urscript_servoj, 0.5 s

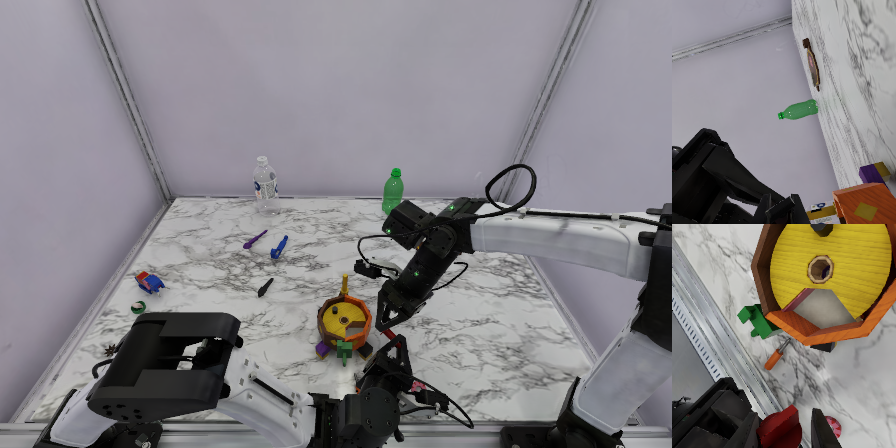R joints 47 96 73 -56 -29 4, 171 -96 134, -23 46 -86, 66 -57 -48, 27. L joints -92 132 71 53 -64 98, 138 -119 114, 89 -45 -5, 8 26 -96, 13. Camera -174 1 659, 77 -1 -64, 0 -100 1
servoj([0.8220, 1.6680, 1.2772, -0.9830, -0.5085, 0.0618]) # right
rq_move(181) # right
servoj([-1.6004, 2.3040, 1.2436, 0.9223, -1.1230, 1.7072]) # left
rq_move(219) # left

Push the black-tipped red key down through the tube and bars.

servoj([0.7997, 1.6580, 1.3121, -1.0398, -0.5131, 0.0359]) # right
rq_move(132) # right
servoj([-1.6004, 2.3015, 1.2382, 0.9252, -1.1232, 1.7064]) # left
rq_move(242) # left
